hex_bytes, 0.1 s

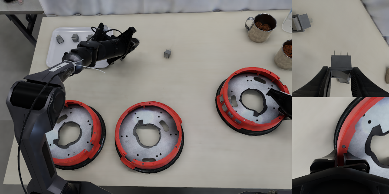R 394 797 258, 1 100 -3, -74 3 67, 9. L -96 754 523, 52 64 56, 60 -75 29, 26. Camera 853, -6 92 39, 100 7 0

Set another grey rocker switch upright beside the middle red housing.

800800800800800800FFF77480A8317F978D7BAD01
